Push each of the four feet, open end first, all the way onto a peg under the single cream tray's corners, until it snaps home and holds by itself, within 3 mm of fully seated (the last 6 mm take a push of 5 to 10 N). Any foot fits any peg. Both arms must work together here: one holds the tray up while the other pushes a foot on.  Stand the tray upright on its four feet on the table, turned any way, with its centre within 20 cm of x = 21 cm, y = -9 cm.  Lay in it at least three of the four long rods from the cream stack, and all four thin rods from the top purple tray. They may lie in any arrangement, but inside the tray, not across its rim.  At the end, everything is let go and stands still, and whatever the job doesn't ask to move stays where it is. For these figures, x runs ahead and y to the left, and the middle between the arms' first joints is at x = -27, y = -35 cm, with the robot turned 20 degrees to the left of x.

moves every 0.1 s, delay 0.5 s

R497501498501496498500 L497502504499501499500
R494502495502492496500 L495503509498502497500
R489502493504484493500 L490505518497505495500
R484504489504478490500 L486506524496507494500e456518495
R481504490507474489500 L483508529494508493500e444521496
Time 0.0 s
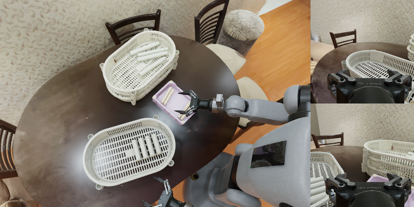C564 R527730362407527523523496597102e685706328 L490732258418530549550497586102e628703172

R480505486508471487500 L483512532492509491500
R483507485509470486500 L483514533491510492500
R484506483510471487500e448472579 L485517533490510493500
R488509481511471486500e442470568 L489523532489511494500e387467457
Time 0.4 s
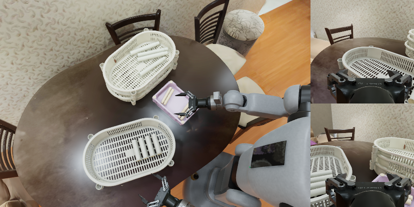C564 R523733357407537503500492600102e681704342 L487734264424538552555497583102e618708173

R491510479512471486500 L490527526486513496500
R493509478513471487500 L494527525487512495492
R495508475514472487500 L494525523488511495492e417458503
R498508475516473489485 L494522518488512495485
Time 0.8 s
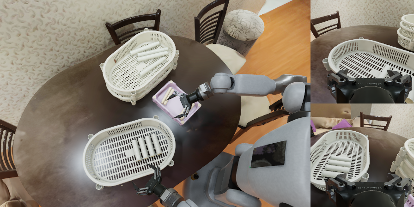C564 R517736349422555471456485589102e664699372 L481740279437553557566498575102e590711171

R500507472517472491485 L494519514487512495489
R506509474519472494477 L496515511488511494486e436445520
R509509476520473497485 L495511507488511494491
R515509478522474500480 L495509503488510494479
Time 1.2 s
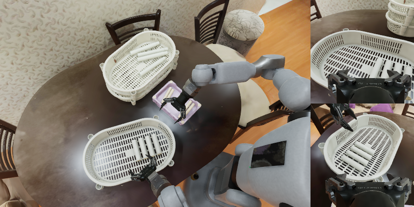C564 R516741338453576455420485558102e639691389 L479750291452568556579504562096e550696165

R517508479523474503487e464477505 L497506504488510493483
R520507481521477505476e472476506 L497505504489510494476e464444536
R520507487520480506482 L494504501491508496484
R517505489514485504482 L496504500493506497485
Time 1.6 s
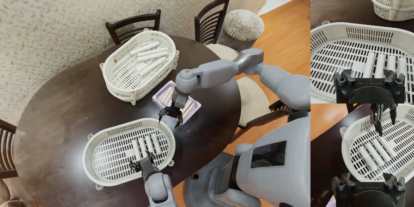C564 R518745329478591466403483518078e616686393 L479756297470581551589504546079e524676173

R512503490509490502490 L498504500495504497492e489476521
R505501496504496501495e491491501 L497502500498502499495
R502500497e496493502 L496501498
L499501498
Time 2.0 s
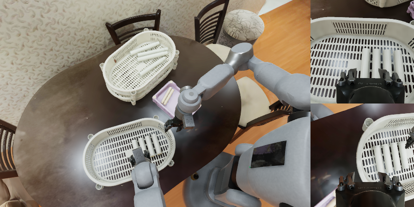C564 R525749323479597490405477480052e604679394 L479757300485589542595501533052e509656185

hold
hold
R498509501 L496510503
R495518501 L493519506
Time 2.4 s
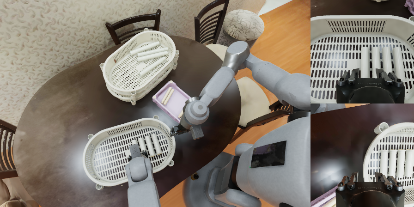C564 R528750321478597495407477471043e600677394 L479758300489591539596500529044e506649191

R492532501501499500493 L493530509499500500492
R490541500500499500493 L490535512499500500492e493504532
R492544499500500499490 L493532511499500500494e493500533
R493542500501501499494 L492525507
R495533499500500499493 L495512503
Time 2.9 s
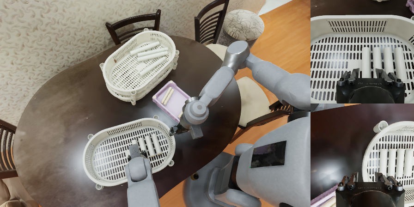C564 R527753321477597495407477471043e600678393 L477762301488591539596500529044e505650194

R496527499 L499505501
R498514500500500499468 L499501500500500500465e497487510
R501505499500500499470 L500500501500500500465e496483512
R500501499500500500481 L500499500499500500476
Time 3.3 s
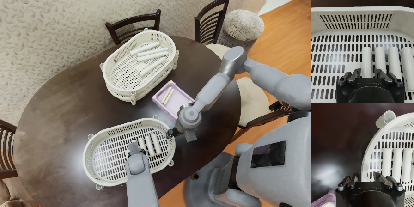C564 R522768321476597496408476470033e599683390 L475774306488591539596500529036e503652203

R501501499500500500489 L501500500500500500476
R501501499500500500489 L501501501500500500476
R501501499500500500489 L501501501
R499497500 L500490498502502501490
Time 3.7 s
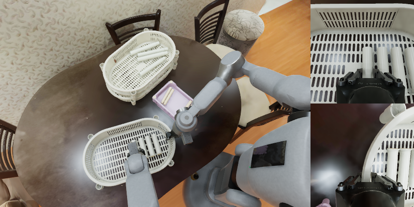C564 R521775321477597496407477470011e598686388 L474775306488592539596500529026e502651206

R498494500 L500479495505503502490
R495486500 L498460490509505503490
R492480499499502500490 L500448488511508503490e509471456
R488476499 L499440489512508504490
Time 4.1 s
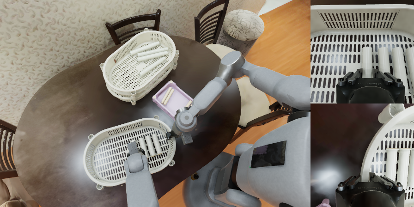C564 R521775321477597496407477470011e598686388 L474775306488592538596500529026e502648205

R485473499 L499439490512509504490
R484471499499501502490 L500439489512509503490
R484470499499502502490 L496439487512508503490
R483468499499502501490 L499439482512508504490e529497451
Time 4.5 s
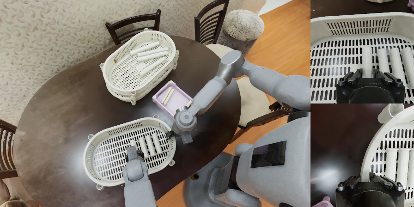C564 R521772321479598496407478471011e597685389 L473760302488586550598501522026e505642194

R482466499499502501490 L502440476513507506490e534504448
R477458500499503502490 L509445465513505506490
R475452501499503502490 L516450456511504507490
R470445501499504502490e476467502 L518459451510501507490
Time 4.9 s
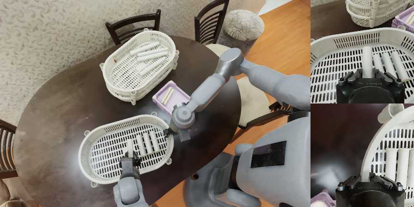C564 R517762322479598496406478473011e594681389 L471734297491575566599503510026e513633175

R468443501498504502490e474460502 L520466450510499506490
R465441504499504503490 L519485464511494501490
R466442504499505502490 L517500480512489497490
R465442502499505501490e475459494 L515518503512486492490
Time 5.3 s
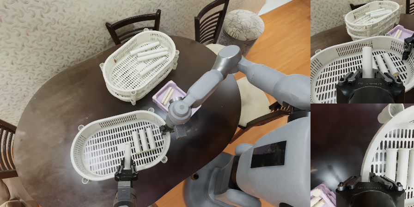C564 R510747322479598495405479477011e588675389 L473711282490562578599512503026e530634154

R463442503499505502490e476451493 L508527518512484488490
R461444506499506502490 L509533537511484490490
R462448505499506501490 L507534548511483493490
R466457503499505501490e484459487 L512524563510489499490
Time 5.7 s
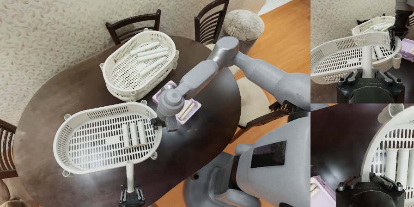C564 R500726322479598494404478483011e578661388 L479703265480548585598515515026e549639139

R470464504499505502490 L508514570507491505490e436523553
R474473505500504502490 L506502574505494509490e445533558
R478479503499503501490 L504495574505497511490
R481483500499503501490e493474490 L498492573505496513490
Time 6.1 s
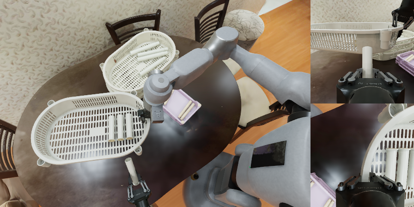C564 R486705323479598493403478491011e570646385 L479714278462535585591498542026e542641145

R482486502499503500490e495472490 L496494570504494513490
R484489505 L491491566505490510490e480541571
R486492503500502501490 L484486562506486507490e490543570
R493495500 L479481554507482504490
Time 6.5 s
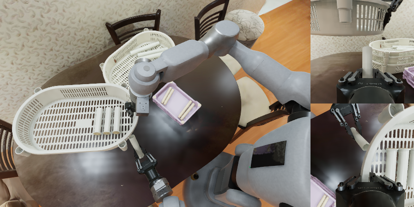C564 R476694324478597493403477496011e565635380 L480716307449522583586505551026e518650169

R497496499e503480498 L476476549507480502490
R498497500e504476499 L478481535506483500490
R496495505 L483485523505488500490e509521536
R498496502 L488495508502493500490e507515514
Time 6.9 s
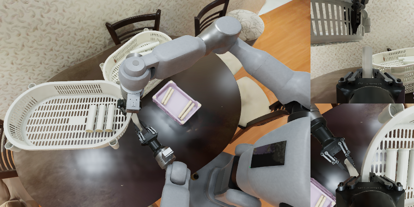C564 R471691325478597493402478500011e563628377 L477712335435508575576514564026e507663198

R498497500 L496500502
R498497499
R498497499
R498497499
